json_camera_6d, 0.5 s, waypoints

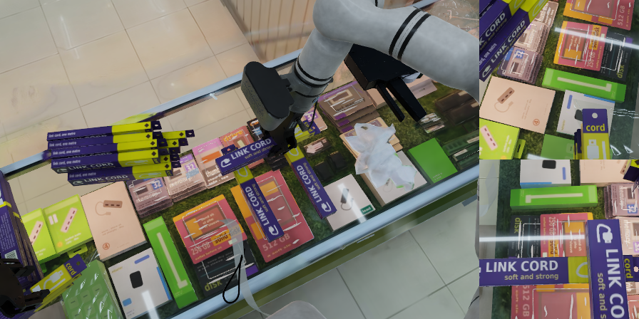R 57 -27 762, -24 50 83, -44 -82 37, 26. L -318 190 616, 24 22 95, 64 70 -32, 42. Camera 743, 0 -41 -91
{"right": {"position": [0.057, -0.027, 0.762], "rotation": [-0.868, 0.277, -0.412, -0.437, -0.822, 0.366], "gripper": 0.026}, "left": {"position": [-0.318, 0.190, 0.616], "rotation": [0.729, -0.684, -0.033, 0.639, 0.697, -0.325], "gripper": 0.042}}

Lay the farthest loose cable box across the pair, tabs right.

{"right": {"position": [0.056, -0.024, 0.773], "rotation": [-0.871, 0.274, -0.409, -0.432, -0.822, 0.370], "gripper": 0.000}, "left": {"position": [-0.317, 0.194, 0.631], "rotation": [0.739, -0.673, -0.032, 0.630, 0.707, -0.321], "gripper": 0.042}}
